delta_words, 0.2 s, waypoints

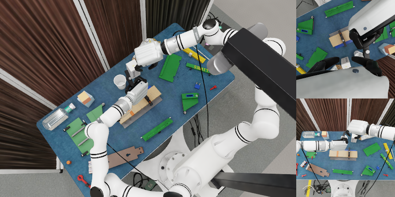R -11 795 414, -4 99 -14, -96 -8 -26, 26, tips -10 76 129, -8 125 135, -15 88 81, -33 87 76, -52 92 73. L -77 878 377, -43 56 71, 90 17 40, 15, tips -7 79 136, -5 119 142, 6 89 89, 23 90 84, 42 97 82. Camera 1201, 0 94 33, 100 0 0

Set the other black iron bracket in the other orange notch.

R right 34 down 6 away 6 tipnear 3 cw 3 open 7t500501500i500499500 L left 16 down 23 away 6 tipnear 3 ccw 3 tipleft 2 close 15t500499500i500500500
